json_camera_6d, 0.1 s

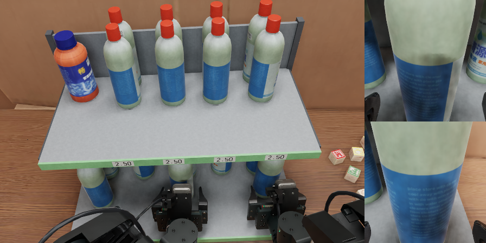R 219 173 786, -3 -58 81, 100 -7 -1, 86. L -3 178 778, 4 -61 79, 100 -2 -6, 87. Camera 793, -5 -67 -74
{"right": {"position": [0.219, 0.173, 0.786], "rotation": [-0.059, -0.809, -0.585, 0.998, -0.067, -0.007], "gripper": 0.086}, "left": {"position": [-0.003, 0.178, 0.778], "rotation": [-0.055, -0.790, -0.611, 0.998, -0.020, -0.065], "gripper": 0.087}}

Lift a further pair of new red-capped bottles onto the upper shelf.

{"right": {"position": [0.217, 0.153, 0.803], "rotation": [-0.060, -0.804, -0.592, 0.997, -0.073, -0.002], "gripper": 0.082}, "left": {"position": [-0.001, 0.169, 0.806], "rotation": [-0.028, -0.806, -0.591, 0.999, 0.005, -0.053], "gripper": 0.082}}
